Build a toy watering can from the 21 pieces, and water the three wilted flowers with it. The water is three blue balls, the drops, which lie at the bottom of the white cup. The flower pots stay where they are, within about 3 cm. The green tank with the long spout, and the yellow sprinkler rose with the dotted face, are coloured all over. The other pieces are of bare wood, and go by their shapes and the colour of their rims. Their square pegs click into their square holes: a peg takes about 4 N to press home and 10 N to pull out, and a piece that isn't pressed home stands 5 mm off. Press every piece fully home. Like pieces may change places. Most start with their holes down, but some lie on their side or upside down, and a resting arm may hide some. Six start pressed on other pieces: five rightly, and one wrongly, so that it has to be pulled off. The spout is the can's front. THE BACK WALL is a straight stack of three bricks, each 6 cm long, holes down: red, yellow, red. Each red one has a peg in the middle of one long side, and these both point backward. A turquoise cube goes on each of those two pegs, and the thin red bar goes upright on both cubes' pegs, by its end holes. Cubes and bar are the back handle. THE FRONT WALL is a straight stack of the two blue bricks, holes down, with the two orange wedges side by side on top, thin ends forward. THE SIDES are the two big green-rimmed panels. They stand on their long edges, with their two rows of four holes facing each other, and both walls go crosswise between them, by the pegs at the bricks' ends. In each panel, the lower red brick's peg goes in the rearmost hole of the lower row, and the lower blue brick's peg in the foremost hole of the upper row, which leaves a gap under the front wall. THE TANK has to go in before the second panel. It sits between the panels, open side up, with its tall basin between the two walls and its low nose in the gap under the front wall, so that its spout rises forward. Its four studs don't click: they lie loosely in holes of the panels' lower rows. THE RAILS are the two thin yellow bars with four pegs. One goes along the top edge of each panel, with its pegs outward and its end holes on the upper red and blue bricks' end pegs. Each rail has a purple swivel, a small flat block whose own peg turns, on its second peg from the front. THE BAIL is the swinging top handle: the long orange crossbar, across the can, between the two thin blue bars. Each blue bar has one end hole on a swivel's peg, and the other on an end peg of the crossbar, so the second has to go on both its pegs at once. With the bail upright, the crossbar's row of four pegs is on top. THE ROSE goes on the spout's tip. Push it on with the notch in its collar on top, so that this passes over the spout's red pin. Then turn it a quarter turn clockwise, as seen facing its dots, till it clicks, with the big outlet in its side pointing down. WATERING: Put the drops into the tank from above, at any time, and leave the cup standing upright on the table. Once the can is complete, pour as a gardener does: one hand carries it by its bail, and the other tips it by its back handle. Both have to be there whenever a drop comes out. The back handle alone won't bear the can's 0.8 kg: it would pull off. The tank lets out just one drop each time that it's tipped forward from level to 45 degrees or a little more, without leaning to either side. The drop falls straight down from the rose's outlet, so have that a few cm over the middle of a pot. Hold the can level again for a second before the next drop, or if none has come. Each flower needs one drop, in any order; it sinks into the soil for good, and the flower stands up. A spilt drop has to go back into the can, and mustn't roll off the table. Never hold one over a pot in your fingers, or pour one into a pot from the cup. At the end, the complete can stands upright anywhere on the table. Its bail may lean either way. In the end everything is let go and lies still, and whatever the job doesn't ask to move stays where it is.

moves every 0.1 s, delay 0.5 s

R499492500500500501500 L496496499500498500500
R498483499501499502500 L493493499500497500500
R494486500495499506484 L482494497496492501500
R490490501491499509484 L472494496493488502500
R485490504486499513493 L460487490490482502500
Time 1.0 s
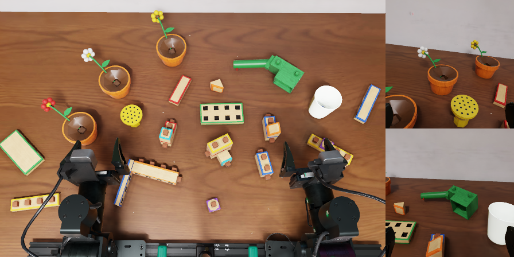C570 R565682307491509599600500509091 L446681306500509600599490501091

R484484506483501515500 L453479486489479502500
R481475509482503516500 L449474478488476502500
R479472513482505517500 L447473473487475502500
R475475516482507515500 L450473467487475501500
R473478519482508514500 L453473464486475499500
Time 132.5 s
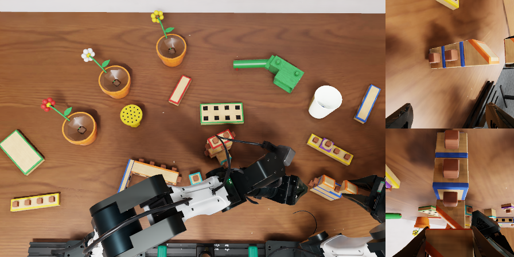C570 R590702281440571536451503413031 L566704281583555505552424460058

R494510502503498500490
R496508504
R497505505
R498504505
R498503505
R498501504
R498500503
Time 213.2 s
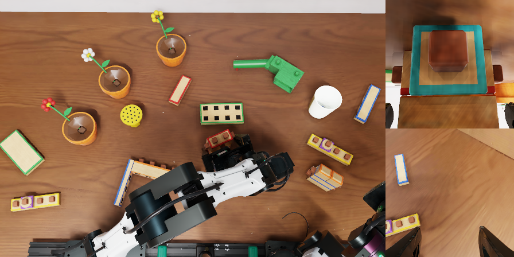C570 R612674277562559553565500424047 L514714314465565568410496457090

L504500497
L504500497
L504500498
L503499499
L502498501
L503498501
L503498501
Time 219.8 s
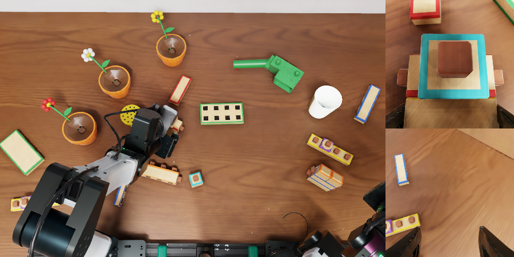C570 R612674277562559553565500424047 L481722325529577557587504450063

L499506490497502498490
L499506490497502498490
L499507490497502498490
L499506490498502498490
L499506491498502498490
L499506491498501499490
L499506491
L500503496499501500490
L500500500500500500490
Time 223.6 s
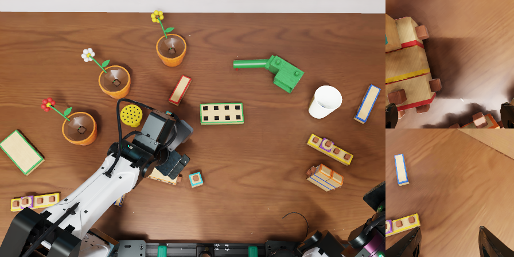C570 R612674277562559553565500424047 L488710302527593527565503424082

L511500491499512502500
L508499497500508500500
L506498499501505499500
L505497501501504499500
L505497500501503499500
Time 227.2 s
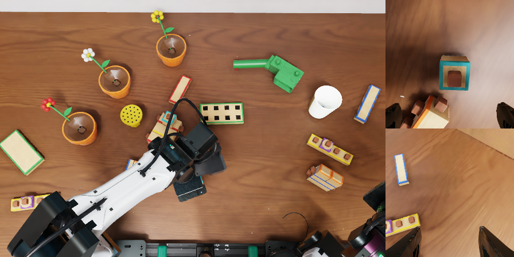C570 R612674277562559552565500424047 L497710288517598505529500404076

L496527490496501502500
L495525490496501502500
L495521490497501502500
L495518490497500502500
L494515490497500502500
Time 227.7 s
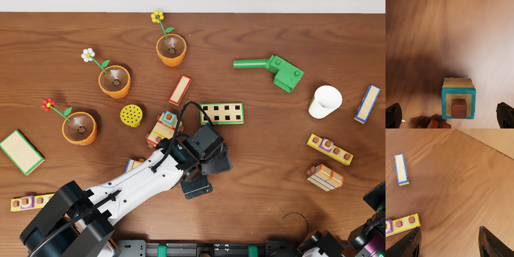C570 R612674277562559552565500424047 L502716291520598507526502403076

L494513491497500502500
L493512491497500502500
L493511491497500502500
L493511491497500502500
L493511491497500502500
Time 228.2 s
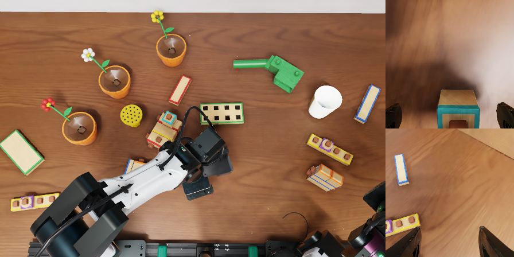C570 R612674277562559552565500424047 L503720290519598507525502403076

L493511491497500502500
L494510491497500501500
L494510491
L495508492
L496507494
L496506494
L496506494
L496506494
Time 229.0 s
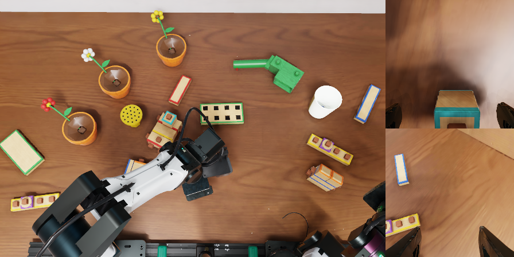C570 R612674277562559552565500424047 L502722290519598506525501403076

L496506494
L496506494
L497505495
L499503497
hold
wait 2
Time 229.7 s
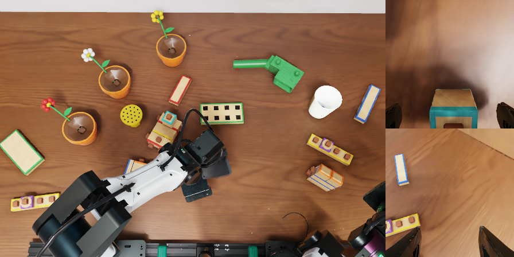C570 R612674277562559552565500424047 L501722289518598505525500403076

L500501500500500500460
L500500500500500500460
L499500499500500501460
L499500499500500501462
L500500499500500500469
L500500499500500500470
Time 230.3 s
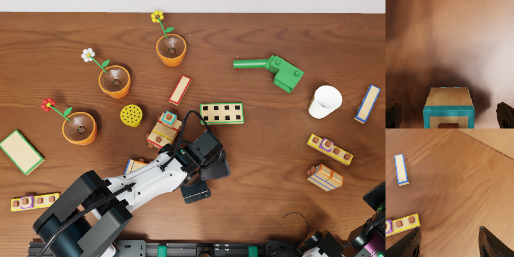C570 R612674277562559552565500424047 L501723288518598504525499403066

L499500499500500501470
hold
hold
hold
hold
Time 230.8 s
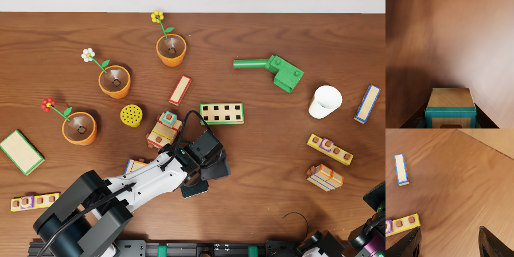C570 R612674277562559552565500424047 L501723288518598504525500403031

R499500504501499501500 L504492504502499499490
R498500508501498502500 L509484509503499497490
R494501520503493505500 L506478513504497497490
R491500530505489508500 L505472518505495497490
R483500544507484513500 L499464528506488496490
R476500554508480516500 L494458536508482495490
R465500562509477520500 L483455548509473495490
R458502563508476523500 L475455553510467497490
R450504561506475525500 L466457556510462497490
R445504558505476526500 L460459556510459498490
R439505552503476526500 L458466549509462498490
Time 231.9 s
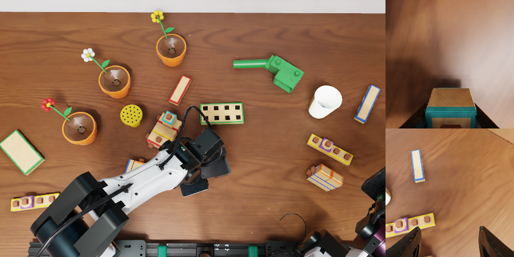C570 R609677289546563562575510435047 L500718291517598504531499405031

R435505548502477526500 L460472541509465499490
R432507541500477527500 L468483528506473500490
R429509536498477527500 L474490520505479500490
R426511529495478526500 L484493515505486500490
R424511524494478526500 L488496510504490500490
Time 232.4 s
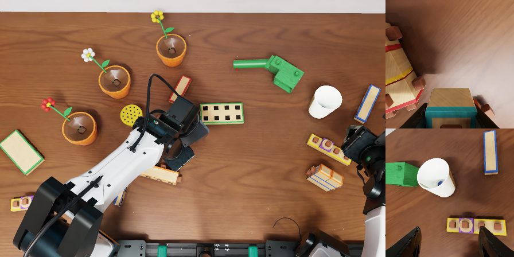C570 R593682312508569572585533459047 L488709306514598514566502425031

R423512517492479525500 L492497508504493501490
R423514511490479525500 L492498507503495501490
R422515504487479524500 L492498506503496501490
R423516498486479523500 L492498506503496501490
R424517491485479522500 L492498505503496501490
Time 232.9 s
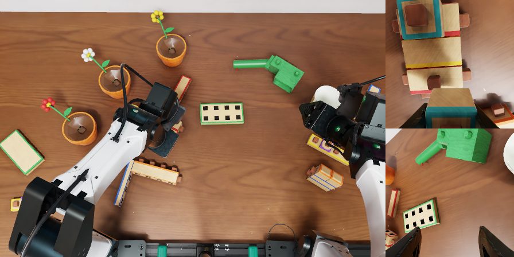C570 R564690329461567563578560484047 L479707312509598519584503446031

R425517486484479521500 L492497506503496501490
R427519479482479519500 L492497506502496501490
R429519474481479518500 L492496506503496501490
R437518471482481516500 L492496506503496501490
R443516469482482515500 L493496506503496501490
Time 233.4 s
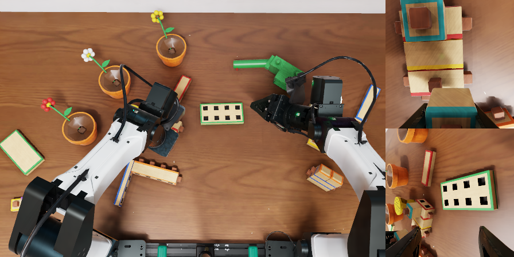C570 R533700332430560538563578493047 L479708313510598520585503447031

R455512472484486512500 L493496506503497501490
R464508475486488510500 L493496506503497501490
R476503482490492507500 L493496506503497502490
R483500487493494506500 L492496506503497502490
R489498492496496504500 L493496506503497501490
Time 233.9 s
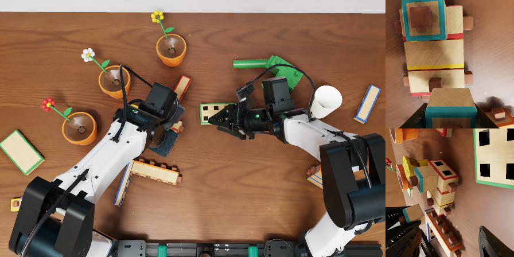C570 R507711322414550505549586489047 L479708313510598520585502447031

R492497494497497503500 L493496506503497501490
R493497495498497503500 L493496506503497501490
R493498495498497503500 L493496506502497501490
R494498495498497502500 L493496506503497501490
R494498496498497502500 L494496505503497501490
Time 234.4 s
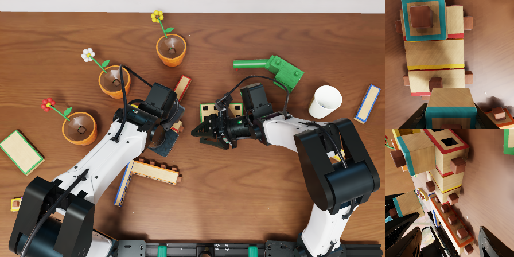C570 R499714316410544492544588483047 L479708313509598520585503447031

R494498496499497502500 L495496505502497501490
R494499495499497502500 L495497504502497501490
R494500494498497502500 L495496504502498501490
R494500494498497502500 L495497504502498501490
R494500494498497502500 L495497504502498501490
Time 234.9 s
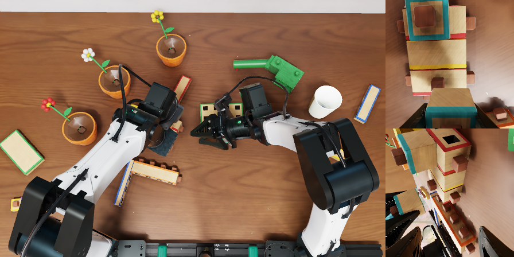C570 R499714316410543492544588483047 L479708313509598520585503448031

R494499494498497502500 L495497504502498501490
R494499495498497502500 L495497504502498501490
R496499496 L495496504502498501490
R496499496 L496497504502498501490
R497500496 L497497503
R497500496 L498497503
R497500496 L498497503
R497500496 L498497503
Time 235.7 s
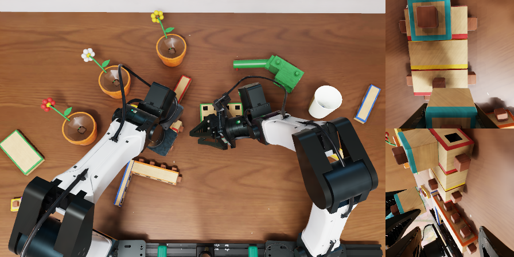C570 R498713316410542491543588483047 L478708313509598520586503448031

R497500496 L499497502
R497500496 L499497502
R497500497 L499497502
R498500498 L499497502
L500497502
L500497502
L500497502
L499500503
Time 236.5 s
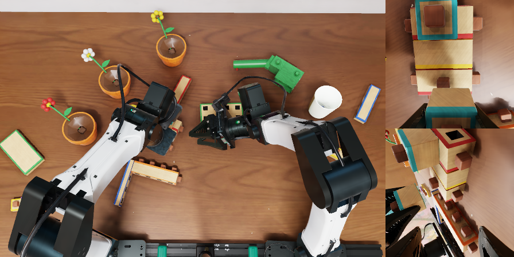C570 R498713315410542490543589482047 L478708314508598521586504449031

L499503503502498500490
L498507504
L497510503
L497510502
L497512501
L497512499
L497510499
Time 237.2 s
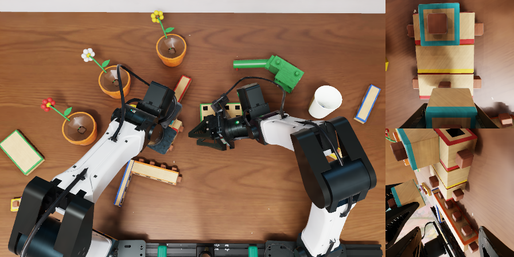C570 R497713315410541489543589482047 L478708315508597523586505450031

L497508498
L498507498
L498507498
L498507498
L498507498
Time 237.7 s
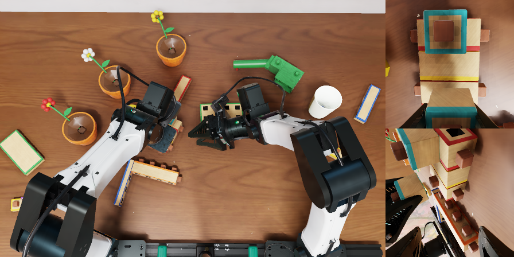C570 R497713315410541489543589482047 L478710317508597525587505451031

L498507498
L498507498
L498505498
L499503499
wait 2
L500500500
L499499501
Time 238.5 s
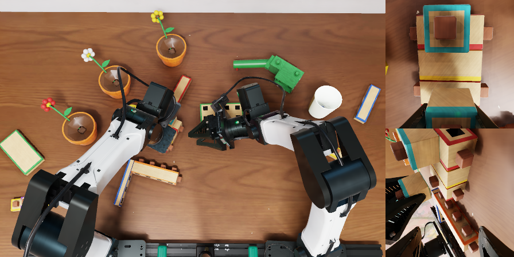C570 R497713315410541489543589482047 L477711316508597523587505451031

L500499502
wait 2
L501498502
L501497502
L501498502
L501497502
L501497502
L501497502
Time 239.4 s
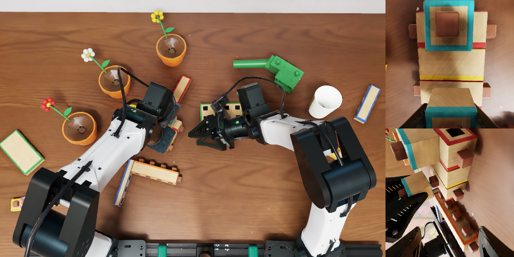C570 R497713315410541489543589482047 L477712316507597522587505451031

L501497502
L501497502
L501497502
L501498502
L501498502
L501498502
L501498502
L501497502
L501498502
L501498502
L501498502
L501498502
L501498502
L501498501
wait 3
L500501500
L500503499
L499506499499500500490
L499508498498500501490
L498509497497500501490
L498509496
L497508497498500501490
L496508496498499502490
L496508496
L497505497
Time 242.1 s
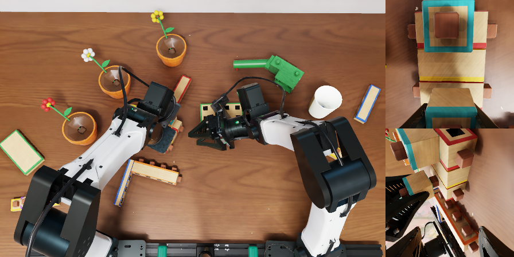C570 R497713315410541489543589482047 L477713316506598521587505451031

L498505497
L498505497
L498504497
L498504497
L498504497
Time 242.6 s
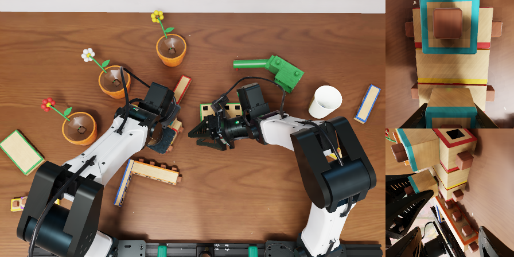C570 R497713315410541489543589482047 L476714316505598520587505451031

L498504497
L498504497
L498504497
L498504497
L498504497
L498504497
L498504497
L498504497
L498504497
L498506495496500500490
L498508492494500499490
L498510492492501498490
L498512492491501497490
L498515491491501497490
L497517488491501499490
L496519484490501500490
L495522480489502501490
L494525478487502502490
L493527475486502503490
L494526476487502503490
L494524477488502502490
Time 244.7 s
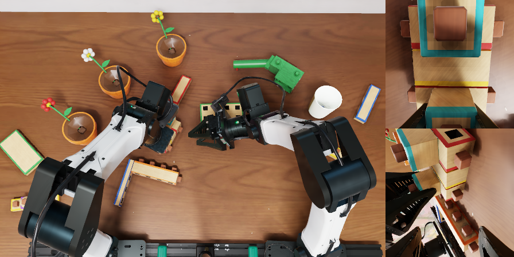C570 R497713315410541489543589482047 L476715316508598517587501452031

L494524477488502502490
L494524477488502502490
L497514486493502501490
L500505496497502500490
L502498503500502499490
L504490509503502498490
L503493507
L503496504501502499490
L503496504
L503495504
L502495504
L503495505
L503495505
L503495505
L503495505
L503495504
L503496504
L502496504
L502496504
L503496504
L502496504
L502496504
L502496504
L502496504
L502496504
L502496504
L502496504
L502496504
L502496503
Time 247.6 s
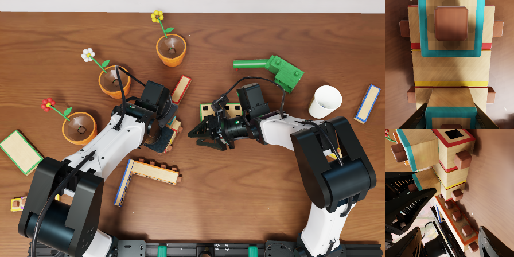C570 R497713315410541489543589482047 L476715316509598517587500451031

L502496503
L502496503
L502496503
L502496503
L502496503501499499517
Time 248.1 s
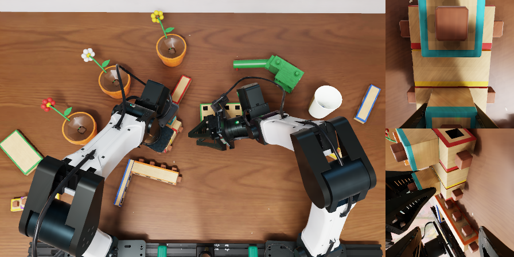C570 R497713315410541489543589482047 L476715317509598516586500450031

L502496502501499499517
L502496502501499499515
L501498500
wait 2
L500498498
L500497497
R500496501 L499494497
R500493501 L499490497
R499485504503500499540 L499484497
R499478507506500498540 L499477499
R498473513514498496521 L496468500505498498500
R498470520521496493500 L494462500507496497500
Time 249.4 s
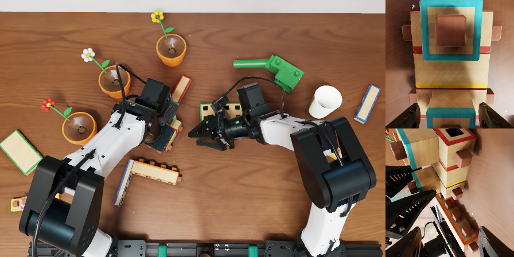C570 R497713315410541489543589482047 L476715317509598517586501450047

R500478527530491488500 L487461494509494497500
R502488531536488484500 L481462489510492496500
R506499533542482481500 L474459486514489495500
R510508533543478477500 L470461482516487494500
R514516532541473474500 L469463479518486494500
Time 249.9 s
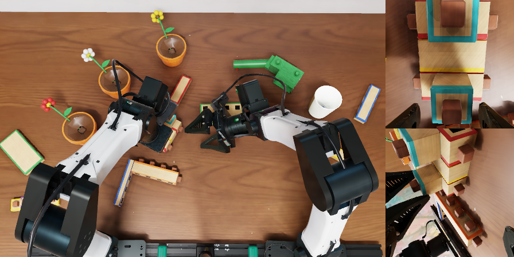C570 R497711315412545487547586481089 L474710315508598516587500451047

R518521530539470472500 L469466478519485493500
R522519528537466471500 L470471475519485494500
R524516526534463471500 L471474474520485494500
R527512525531460471500 L473481473519486494500
R529509523528458471500 L474486473519486495500
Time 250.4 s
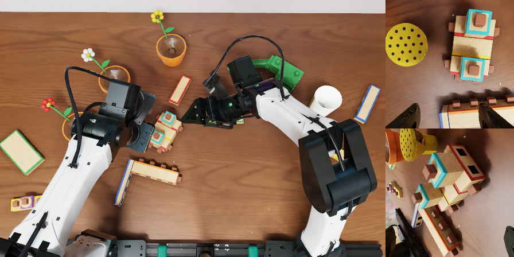C570 R499707325426566492564574522089 L466691313512592537592503462047

R531506520524456472500 L478493476517487495500
R531503519520455472500 L481497478516488495500
R530502517516457473500 L485502483512490496500
R529502516513459475500 L490505487509492497500
R526504513510465479500 L494507492505495497500
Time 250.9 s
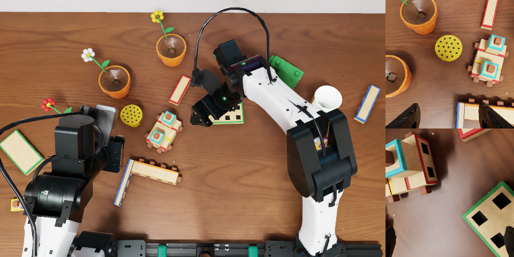C570 R507712334456589494561535571089 L453675304509574566598504482047

R523505511507471482500 L496508495503496498500
R517507508504480487500 L498510498501497498500
R512508506503486490500 L500510499
R509506504502492493500 L500510500
R507505503502495495500 L500509500
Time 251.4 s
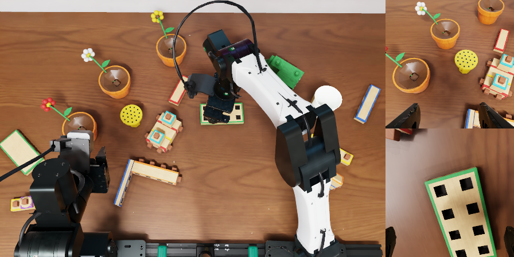C570 R516712339487599497521506597089 L446670297501557582600503496047

R505503502501497496500 L500510500
R505503501501498497500 L500510499
R504503501501499497500 L500510499
R504503500500499497500 L500510500
R504503500500499497500 L500510500
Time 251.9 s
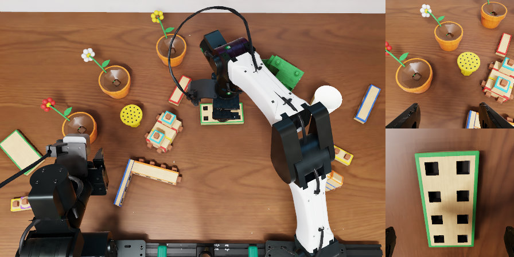C570 R521713342499600499500501600089 L446670296500556583600502499047

R504503501 L500510500
R504503501 L500510500
R504503501 L500510500
R504503500 L500507499
R504503500 L500503499
R504503500
R504503500
